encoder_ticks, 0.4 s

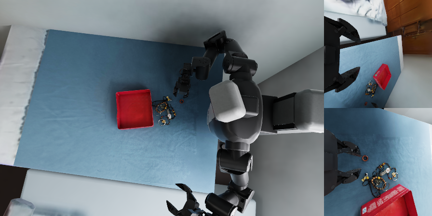R joints -10 -53 35 -153 24 74 80, 260 -135 45, 3 40 -92, 100 -8 0, 48. L joints 25 27 71 -151 -4 78 -95, 267 445 233, 74 -32 -60, -38 -93 3, 92. Camera 348 179 1253, 2 -18 -98, -99 -13 0
1939,1439,2445,305,2320,2886,2959,48,2334,2351,2861,327,2005,2932,967,92

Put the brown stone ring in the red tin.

1925,1439,2487,301,2366,2862,2991,47,2334,2351,2861,327,2005,2932,967,92
